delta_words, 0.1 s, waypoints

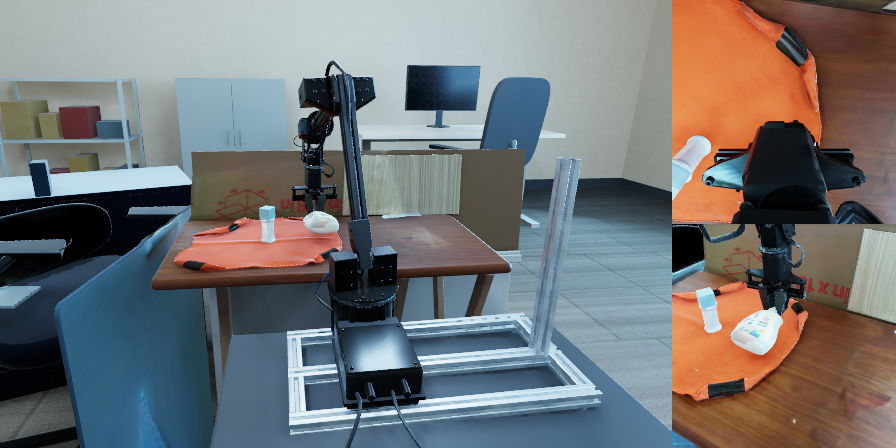R -44 266 942, 0 100 1, 97 0 24, 11. Camera 316, 0 30 95, 100 -1 0

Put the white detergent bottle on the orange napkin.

R left 2 down 11 near 2 cw 1 tipleft 1 close 11
